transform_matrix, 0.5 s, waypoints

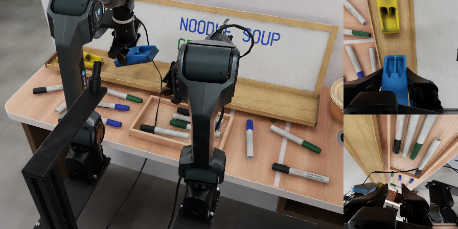R 225 22 125, 11 61 -78, -95 -18 -27, 34. L 349 207 101, 16 9 -98, 99 -5 15, 50. Camera -516 -281 765, 68 27 -68, 36 -93 0
right matrix: 0.308 -0.945 0.108 0.225 -0.771 -0.181 0.610 0.022 -0.557 -0.271 -0.785 0.125; gripper: 0.034
left matrix: 0.040 0.987 0.157 0.349 0.995 -0.055 0.089 0.207 0.096 0.153 -0.984 0.101; gripper: 0.050

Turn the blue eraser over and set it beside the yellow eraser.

right matrix: 0.176 -0.983 0.043 0.183 -0.923 -0.149 0.356 0.002 -0.344 -0.102 -0.934 0.100; gripper: 0.027
left matrix: -0.025 1.000 -0.005 0.353 0.877 0.024 0.480 0.230 0.480 0.007 -0.877 0.070; gripper: 0.008
